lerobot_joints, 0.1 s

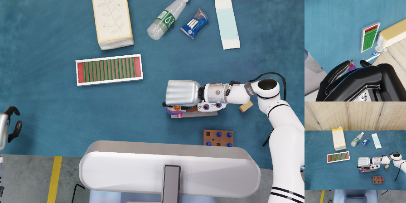R joints 70 -84 -3 -44 -140 64 48, 385 -77 117, -47 4 -88, 9 100 0, 27, tips -22 102 113, -42 124 138, -43 79 92, -54 79 74, -68 84 61. L joints -11 -69 8 -91 79 95 7, 320 420 187, 42 -61 -67, 88 9 47, 17, tips 28 98 114, 53 115 133, 49 78 87, 63 78 74, 72 83 55. Camera 209 1 1117, 19 1 -98, 3 -100 0
{"right_j1.pos": 70.4, "right_j2.pos": -83.7, "right_j3.pos": -3.4, "right_j4.pos": -44.2, "right_j5.pos": -140.0, "right_j6.pos": 64.4, "right_j7.pos": 47.9, "right_grip.pos": 26, "right_thumb_x.pos": -22.4, "right_thumb_y.pos": 101.9, "right_thumb_z.pos": 113.2, "right_index_x.pos": -41.6, "right_index_y.pos": 123.7, "right_index_z.pos": 137.7, "right_middle_x.pos": -42.7, "right_middle_y.pos": 79.3, "right_middle_z.pos": 92.4, "right_ring_x.pos": -54.3, "right_ring_y.pos": 78.9, "right_ring_z.pos": 74.2, "right_little_x.pos": -68.4, "right_little_y.pos": 84.2, "right_little_z.pos": 61.4, "left_j1.pos": -11.2, "left_j2.pos": -69.2, "left_j3.pos": 8.5, "left_j4.pos": -90.5, "left_j5.pos": 78.8, "left_j6.pos": 95.0, "left_j7.pos": 7.4, "left_grip.pos": 17, "left_thumb_x.pos": 28.4, "left_thumb_y.pos": 97.7, "left_thumb_z.pos": 114.0, "left_index_x.pos": 52.9, "left_index_y.pos": 114.7, "left_index_z.pos": 133.1, "left_middle_x.pos": 49.4, "left_middle_y.pos": 78.0, "left_middle_z.pos": 86.6, "left_ring_x.pos": 63.3, "left_ring_y.pos": 78.2, "left_ring_z.pos": 73.9, "left_little_x.pos": 72.2, "left_little_y.pos": 83.5, "left_little_z.pos": 54.6}

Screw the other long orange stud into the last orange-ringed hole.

{"right_j1.pos": 70.4, "right_j2.pos": -84.4, "right_j3.pos": -3.5, "right_j4.pos": -43.6, "right_j5.pos": -140.3, "right_j6.pos": 64.8, "right_j7.pos": 47.7, "right_grip.pos": 21, "right_thumb_x.pos": -22.4, "right_thumb_y.pos": 101.9, "right_thumb_z.pos": 113.2, "right_index_x.pos": -41.6, "right_index_y.pos": 123.4, "right_index_z.pos": 137.6, "right_middle_x.pos": -42.7, "right_middle_y.pos": 79.3, "right_middle_z.pos": 92.4, "right_ring_x.pos": -54.2, "right_ring_y.pos": 78.9, "right_ring_z.pos": 74.1, "right_little_x.pos": -68.4, "right_little_y.pos": 84.2, "right_little_z.pos": 61.4, "left_j1.pos": -11.2, "left_j2.pos": -69.2, "left_j3.pos": 8.5, "left_j4.pos": -90.5, "left_j5.pos": 78.8, "left_j6.pos": 95.0, "left_j7.pos": 7.4, "left_grip.pos": 18, "left_thumb_x.pos": 28.1, "left_thumb_y.pos": 98.0, "left_thumb_z.pos": 113.5, "left_index_x.pos": 52.8, "left_index_y.pos": 114.4, "left_index_z.pos": 133.0, "left_middle_x.pos": 49.4, "left_middle_y.pos": 78.0, "left_middle_z.pos": 86.6, "left_ring_x.pos": 63.2, "left_ring_y.pos": 78.2, "left_ring_z.pos": 73.8, "left_little_x.pos": 72.2, "left_little_y.pos": 83.5, "left_little_z.pos": 54.6}
